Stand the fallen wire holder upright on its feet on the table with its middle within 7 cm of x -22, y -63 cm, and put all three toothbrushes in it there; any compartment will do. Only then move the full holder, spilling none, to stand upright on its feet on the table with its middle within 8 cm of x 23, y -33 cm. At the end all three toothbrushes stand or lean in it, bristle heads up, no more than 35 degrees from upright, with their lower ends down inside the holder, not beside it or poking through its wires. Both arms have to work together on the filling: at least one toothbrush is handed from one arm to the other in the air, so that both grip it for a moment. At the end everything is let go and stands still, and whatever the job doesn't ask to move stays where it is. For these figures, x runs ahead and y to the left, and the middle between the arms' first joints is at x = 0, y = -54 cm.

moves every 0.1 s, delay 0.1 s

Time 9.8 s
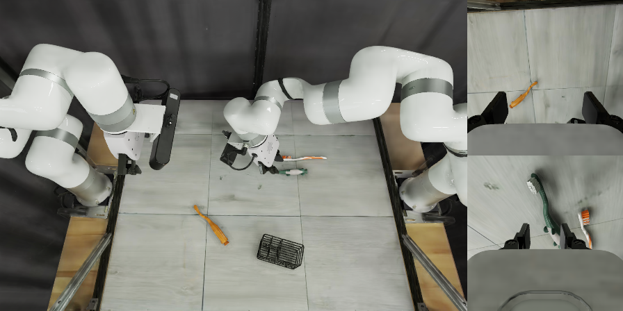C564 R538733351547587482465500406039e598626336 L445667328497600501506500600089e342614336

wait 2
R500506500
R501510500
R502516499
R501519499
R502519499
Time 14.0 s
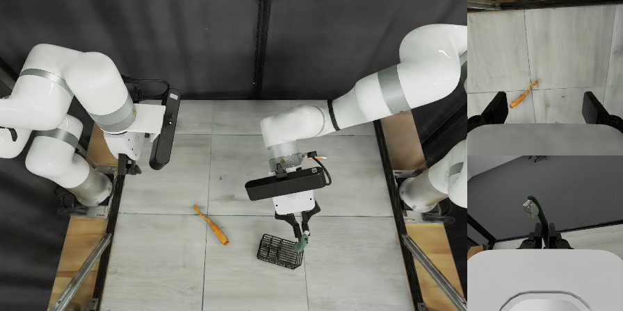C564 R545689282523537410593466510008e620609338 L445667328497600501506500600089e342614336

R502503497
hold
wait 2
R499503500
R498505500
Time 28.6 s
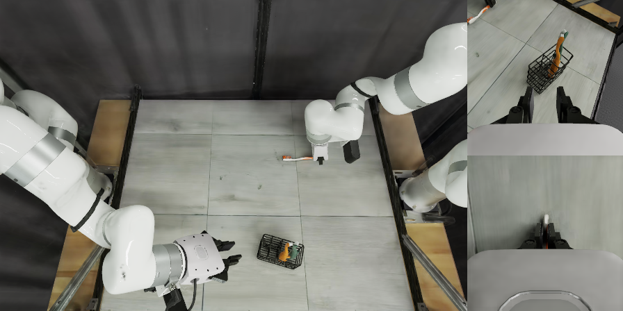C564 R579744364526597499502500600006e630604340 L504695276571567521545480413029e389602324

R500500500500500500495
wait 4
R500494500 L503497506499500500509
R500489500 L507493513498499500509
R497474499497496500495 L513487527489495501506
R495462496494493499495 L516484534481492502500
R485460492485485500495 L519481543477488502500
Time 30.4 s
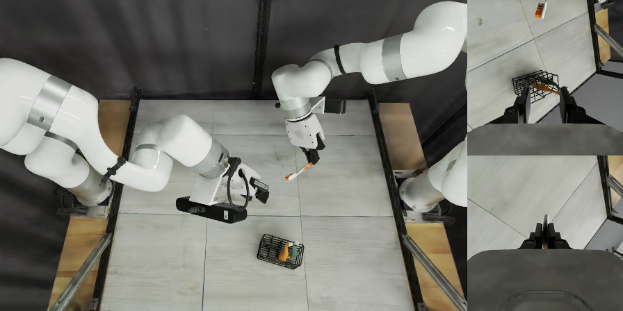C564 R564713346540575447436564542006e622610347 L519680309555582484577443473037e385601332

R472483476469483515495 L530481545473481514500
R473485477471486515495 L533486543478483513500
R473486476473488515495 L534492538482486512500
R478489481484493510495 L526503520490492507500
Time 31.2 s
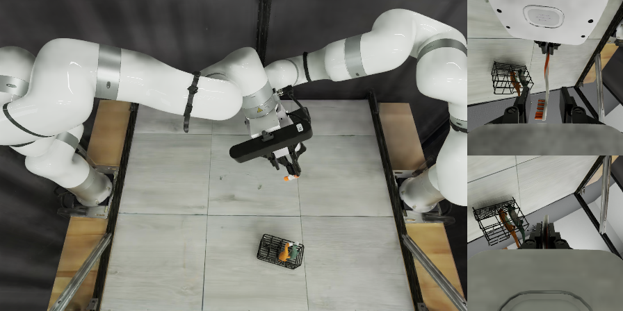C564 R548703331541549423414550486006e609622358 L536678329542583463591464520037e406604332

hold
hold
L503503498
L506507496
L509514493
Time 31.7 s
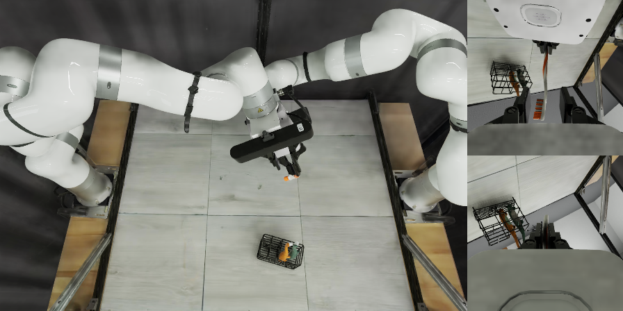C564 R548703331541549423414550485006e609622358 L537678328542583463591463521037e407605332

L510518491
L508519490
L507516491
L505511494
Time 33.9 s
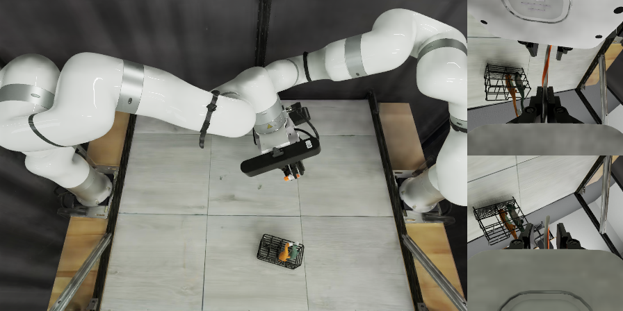C564 R548703331541549423414549486030e609622358 L542687324541583462591464521005e414607331

hold
R498498504
R496495507
R490489518
R485483527
R490482541507500504500 L498500492499499500497
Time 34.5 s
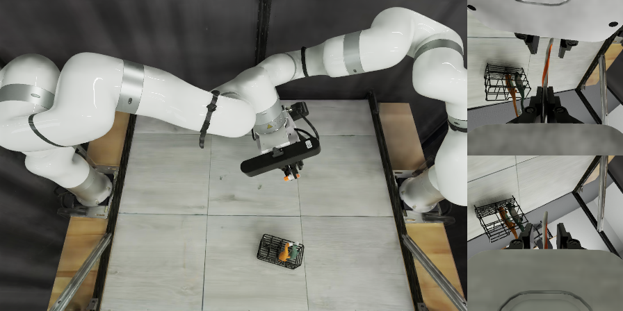C564 R546699335542548423415550485030e609623359 L542687324541583462591464521005e414607330

R499482549514500508500 L496499484498498501497
R512481550518501510500 L492497467490493505497
R522483549519501511500 L490495456483487509497
R522488534512501506500 L487498446480485512497
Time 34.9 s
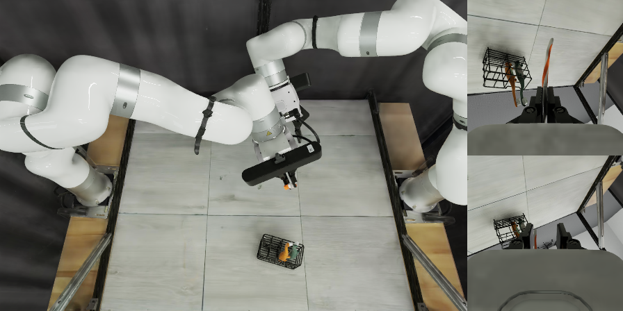C564 R547693355535567435409542494030e613619359 L540686315541581457590472534005e412606330

R517492521506501503500 L486500440478484514497
R508499508 L486509446479486515497
R503499503 L488515454481488514497
L492519473489493509497
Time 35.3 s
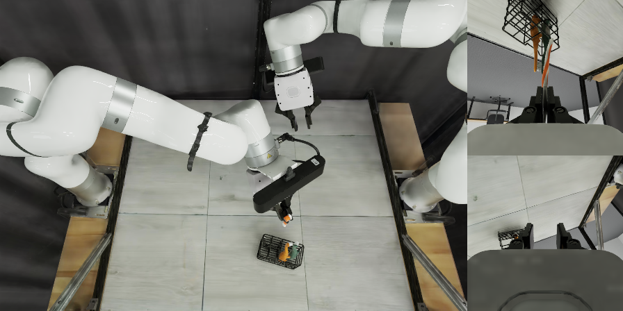C564 R553691363531574441407538499030e620613356 L535687293537572442581505558005e411606328

L495520486496498504497
L499511496
L499504498
hold
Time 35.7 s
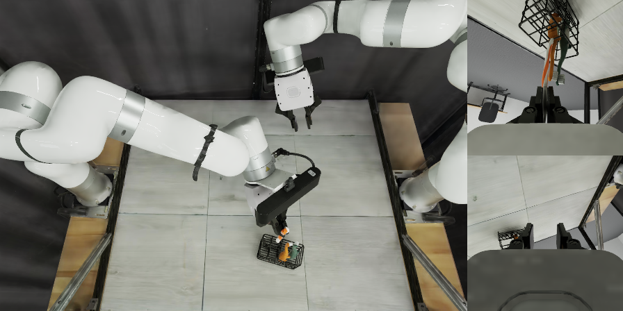C564 R553691363531574441407538499030e620613356 L533693287535570438578514561005e414607326

hold
L500502500499499501497
L501505500
L501513500499499501497
L500518500499498501497
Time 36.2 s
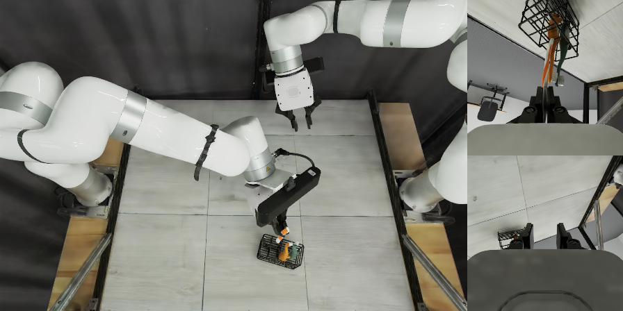C564 R553691363531574441407538499030e620613356 L534695287536570438577516562005e414608326

L499526500
L499531499
L499534500
L499533500
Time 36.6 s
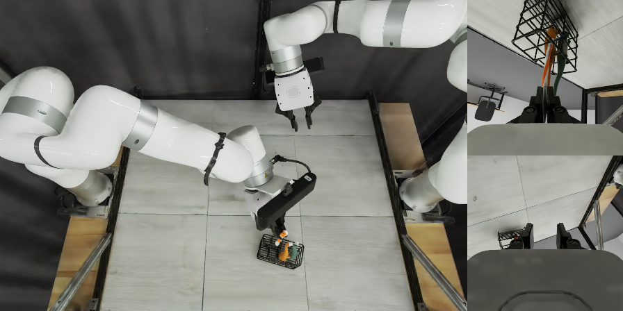C564 R553691363531574441407538499030e620613356 L534705287536569438576516563005e419610326

L499528500
L498524499
L499516500
L499510500
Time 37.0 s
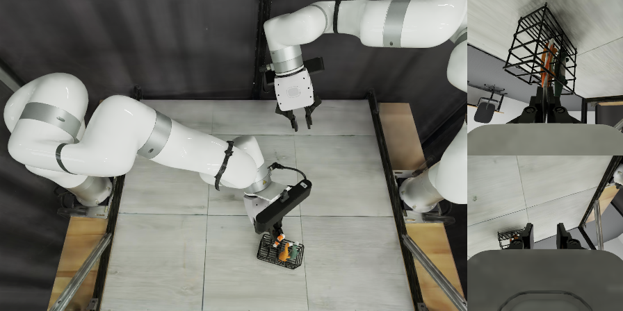C564 R553691363531574441407538499030e620613356 L534715287536570438576517563005e423613325

L500504500
hold
hold
hold
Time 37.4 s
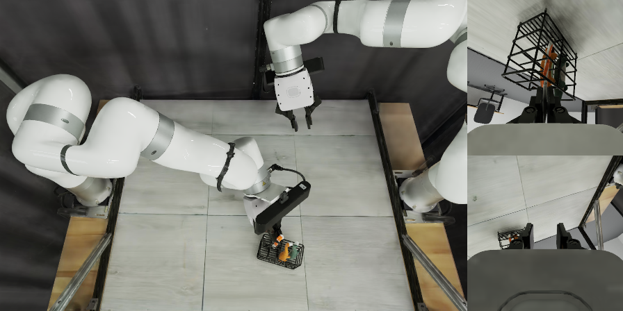C564 R553691363531574441407538499030e620613356 L534717287536570438576517563005e424613325

L500500500500500500526
L500500500500500500526
L500500500500500500520
L500500500500500500506
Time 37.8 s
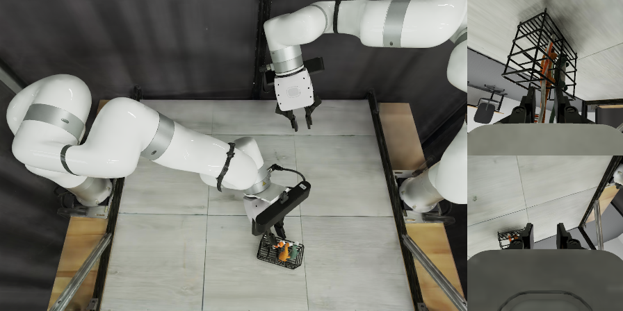C564 R553691363531574441407538499030e620613356 L534717287536570438576517563026e424613325

hold
hold
hold
L498498503
L496495507
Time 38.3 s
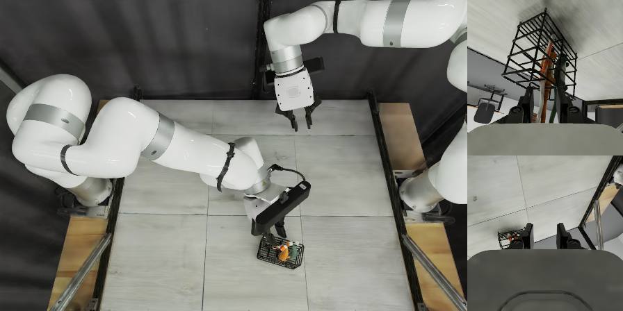C564 R553691363531574441407538499030e620613356 L534717287536570438576517563029e424613325

L491489516
L488485523
L484486526500497498500
L479489524500494497500
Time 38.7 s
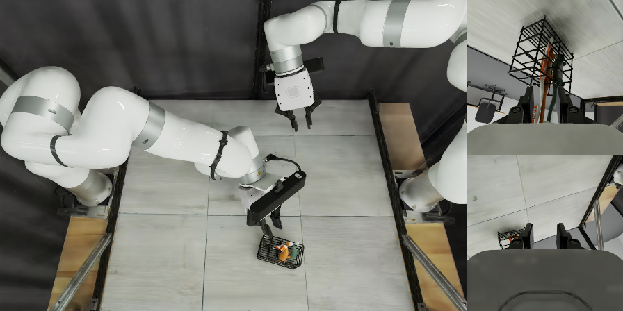C564 R553691363531574441407538499030e620613356 L530712294537569438576516563029e419610327

L479501508500488495500
L483511495500484491500
L481518483499487492500
L485516486499487494500
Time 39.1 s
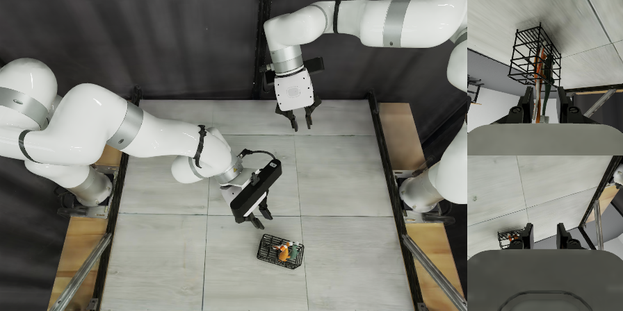C564 R553691363531574441407538499030e620613356 L524713297556564447564508577029e411606327

L489514489499488494500
L491513487499489493500
L493515490499487493500
L493516490499487492500
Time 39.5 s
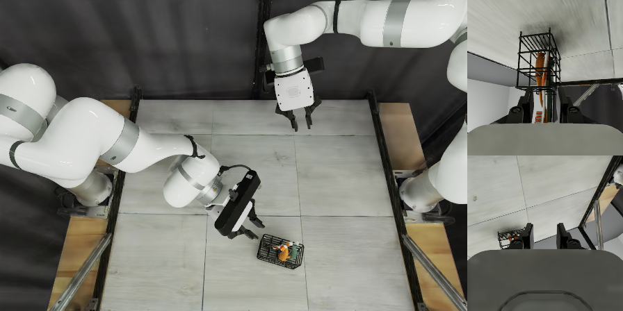C564 R553691363531574441407538499030e620613356 L520718292572556458548503587029e411606324

L495518490499486491500
L495521489498485491500
L498519491499490495540
L501516493500495498540
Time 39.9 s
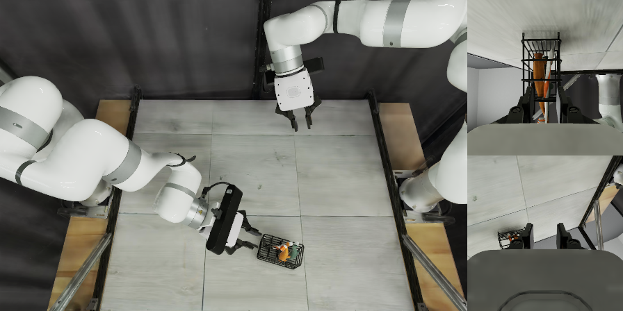C564 R553691363531574441407538499030e620613356 L519725287586544473530500596035e414608319

L504505497499498498540
L500503498500500500530
L500500500500500500518
L500500500500500500509
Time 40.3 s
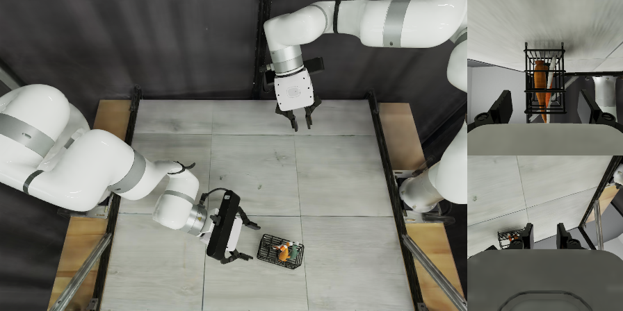C564 R553691363531574441407538499030e620613356 L520727286587542476527500596084e417610317

hold
hold
hold
L505503499
L510506497
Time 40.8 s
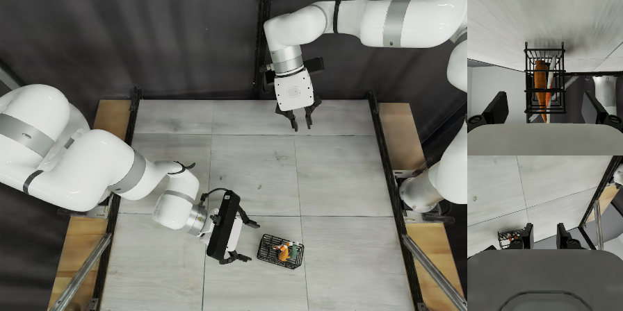C564 R553691363531574441407538499030e620613356 L520727286587542476527500596089e417611317

L516508496
L518509495
L517508496
L515507496
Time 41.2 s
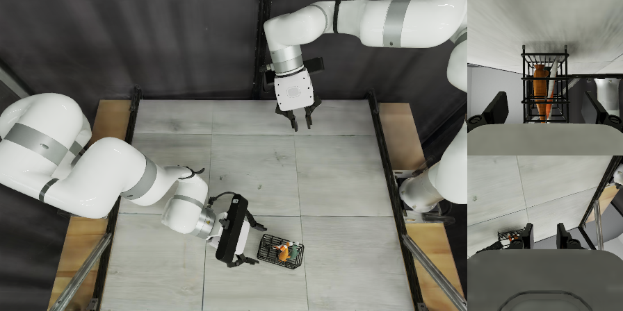C564 R553691363531574441407538499030e620613356 L526731284587542476527500596089e422614314

L511505498
L508503499
L504502500500500500460
L502500500500500500460
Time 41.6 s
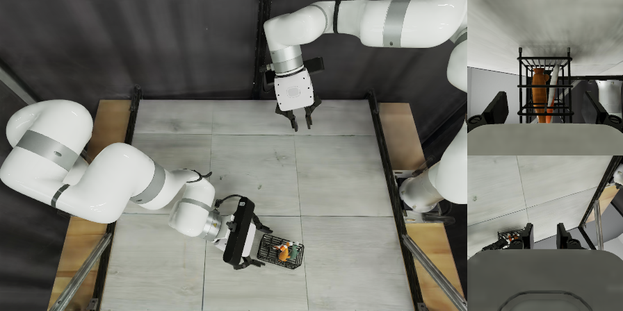C564 R553691363531574441407538499030e620613356 L530732283587542476527500596084e425616313

L500500500500500500460
L500500500500500500460
L500500500500500500460
L501500500500500500460
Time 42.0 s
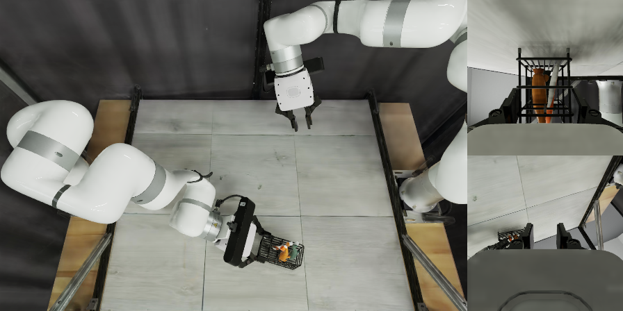C564 R553691363531574441407538499030e620613356 L530733283587542476527500596062e425616313

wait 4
L500498500
L500496500
L499486501
L499477502
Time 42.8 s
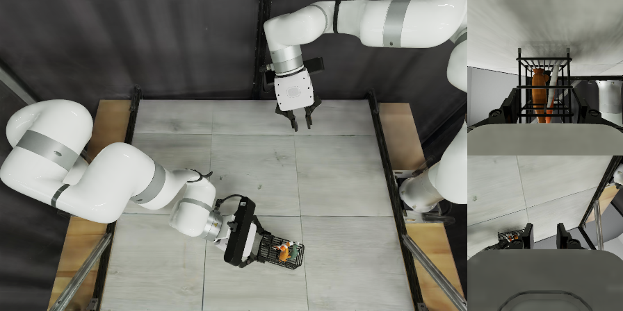C564 R553691363531574441407538499030e620613356 L530732283587543476527500596062e424615314

L493471514500495499490
L485472527500490499490
L477478538500482500490
L474482543500476500490
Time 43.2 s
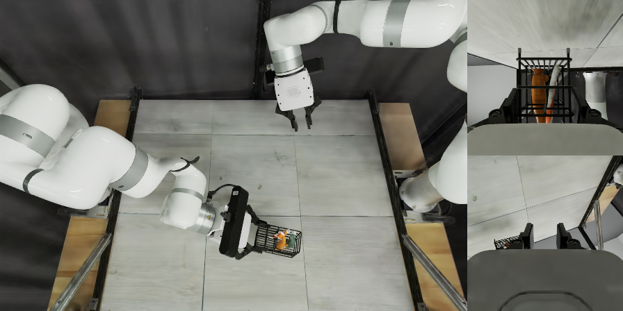C564 R553691363531574441407538499030e620613356 L526721291590543487515500599062e415610317

L470487545500474500490
L469489548499472500490
L468493548499472500490
L468494548500472500490
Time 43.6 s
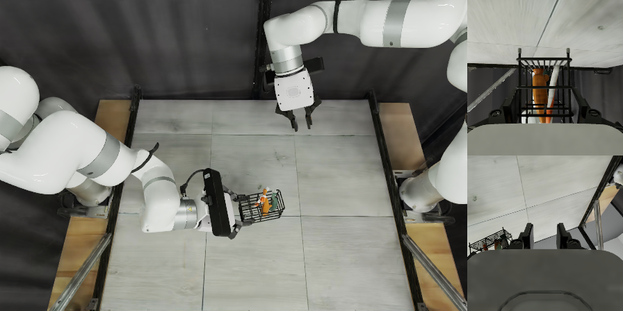C564 R553691363531574441407538499030e620613356 L514716312587543524474500597062e404604322

L468496548500472500490
L469497546500473500490
L469499546500473500490
L469500546500472500490
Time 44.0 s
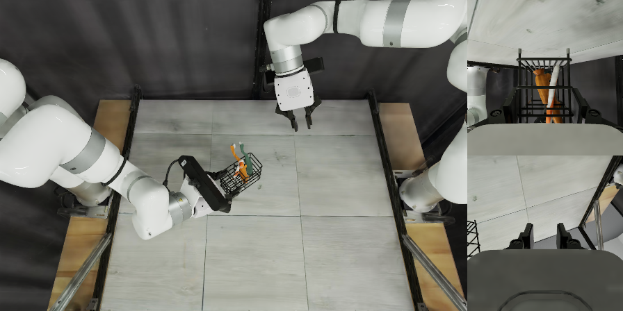C564 R553691363531574441407538499030e620613356 L500714333569543558436500576062e399603325

L469502546500472500490
L470502547501472500490
L471505548501472500490
L471507547500472500490
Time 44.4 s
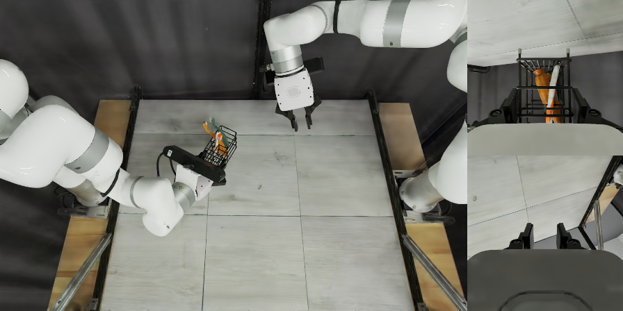C564 R553691363531574441407538499030e620613356 L486715353539542582410500543062e401603324

L472510545500474500490
L475512543500476500490
L479519536500483501490
L483524529501489500490
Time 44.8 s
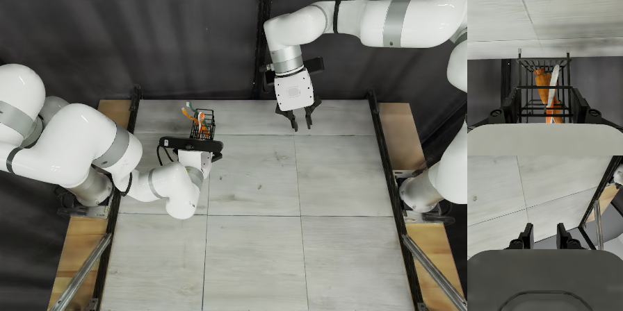C564 R553691363531574441407538499030e620613356 L475720371507543590400500507062e408606323

L489524515501495501490
L496521505
L501513500
L500506500
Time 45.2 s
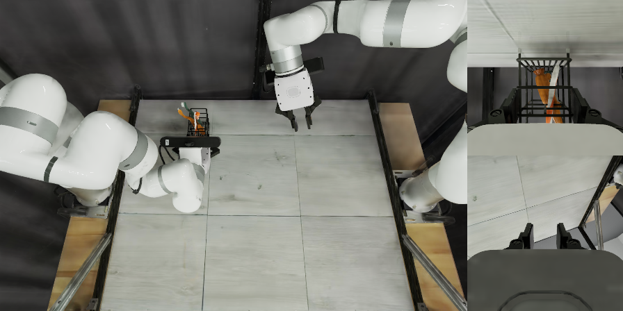C564 R553691363531574441407538499030e620613356 L471729377500542591400500500062e416609321

hold
hold
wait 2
L500503500
L500505500
